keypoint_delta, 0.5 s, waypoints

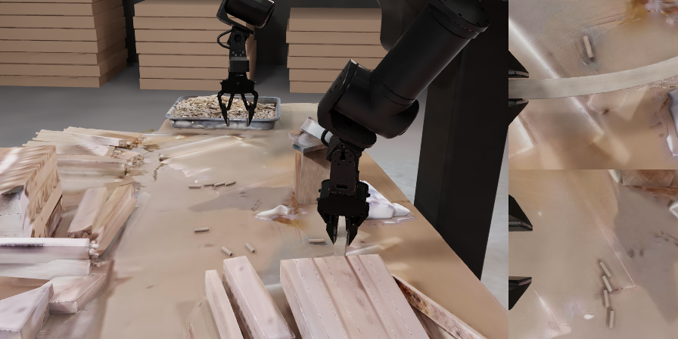R -43 446 1420, 1 98 -19, -100 -1 -7, 45. L 166 510 917, 7 97 24, 97 -1 -24, 19. Camera 580, 0 38 93, 100 0 0

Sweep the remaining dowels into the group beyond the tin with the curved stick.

R500500500504500500495500500 L503499502482501506519500498
